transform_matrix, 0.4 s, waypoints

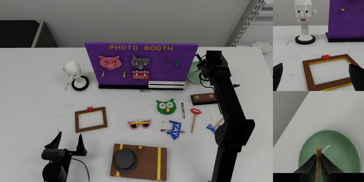R 603 -337 102, 68 -16 -72, -65 -58 -49, 6. L 241 299 99, 99 -4 -11, -4 -100 2, 88. Camera 5 0 908, 49 1 -87, 1 -100 -1
right matrix: 0.335 -0.654 0.679 0.603 -0.800 -0.578 -0.162 -0.337 0.498 -0.489 -0.716 0.102; gripper: 0.006
left matrix: 0.116 -0.042 0.992 0.241 0.011 -0.999 -0.044 0.299 0.993 0.016 -0.115 0.099; gripper: 0.088

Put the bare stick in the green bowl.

right matrix: 0.317 -0.647 0.693 0.607 -0.805 -0.570 -0.163 -0.339 0.501 -0.507 -0.702 0.074; gripper: 0.000
left matrix: 0.115 -0.042 0.992 0.241 0.010 -0.999 -0.044 0.300 0.993 0.015 -0.114 0.099
